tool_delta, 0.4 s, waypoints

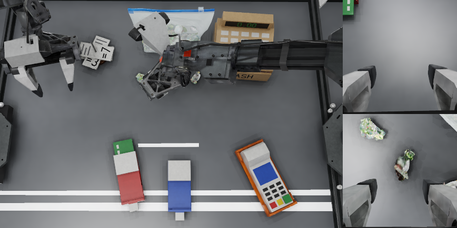R -16 766 313, -15 97 19, 80 1 60, 50. L -259 693 261, 11 81 -58, -98 -2 -21, 59. Camera 826, -1 96 28, 100 1 0

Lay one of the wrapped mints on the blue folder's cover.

R504506542499500499501 L498499499500500500501
